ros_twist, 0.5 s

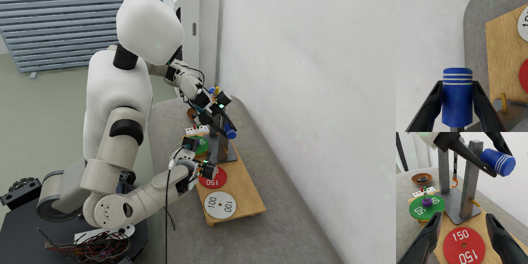R 198 -158 244, 61 77 -20, 79 -61 3, 46. L 304 -110 262, 55 -60 -58, -70 5 -72, 28. Camera 41 -712 827, 19 73 -66, 97 -25 0

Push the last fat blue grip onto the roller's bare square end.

right_twist: {linear: {x: 0.000, y: 0.000, z: 0.000}, angular: {x: 0.00, y: 0.00, z: 0.00}}
right_gripper: {position: 0.046}
left_twist: {linear: {x: 0.000, y: 0.013, z: 0.000}, angular: {x: 0.00, y: 0.00, z: 0.00}}
left_gripper: {position: 0.023}
